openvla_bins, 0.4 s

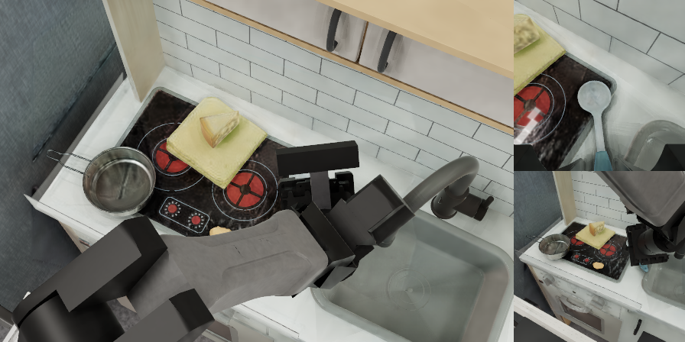R 80 78 892, -2 -28 96, 99 -11 -1, 39. Camera 856, 0 -41 -91

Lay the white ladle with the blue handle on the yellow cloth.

128 129 128 128 128 128 104
